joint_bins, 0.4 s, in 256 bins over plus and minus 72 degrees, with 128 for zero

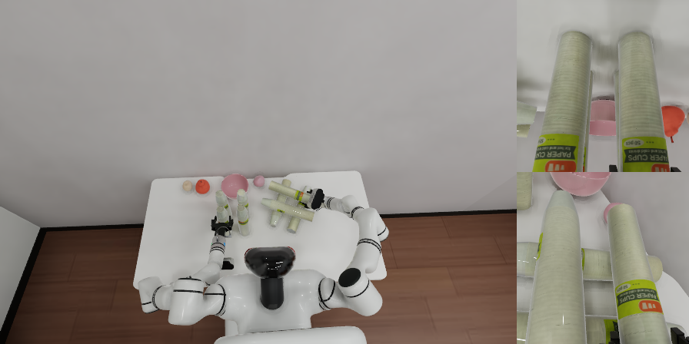R joints 52 83 -177 -39 11 -22 51, 515 -229 84, 52 39 -76, 83 -42 36, 59. L joints -7 -95 156 114 44 -67 89, 381 192 187, 88 -3 -47, 4 100 0, 59. Camera -124 31 1406, 52 -1 -85, -5 -100 -2

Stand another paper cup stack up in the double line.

125 129 139 129 106 127 141 179 131 129 129 132 130 126 130 255
